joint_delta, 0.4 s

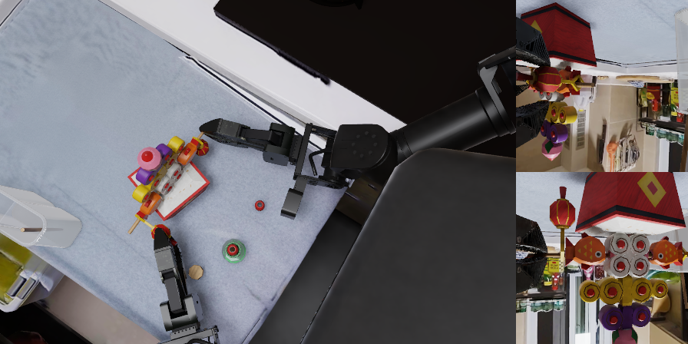R joints 4 -39 55 -94 53 28 -38, 406 -145 123, 95 33 -3, 3 1 100, 3. L joints 19 22 -19 -89 93 18 -32, 358 55 122, 76 -65 0, 0 1 100, 42. Camera 176 27 926, 12 -19 -97, -84 -55 0

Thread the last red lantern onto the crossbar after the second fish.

R500500500500500500500497 L560515503475487481468501
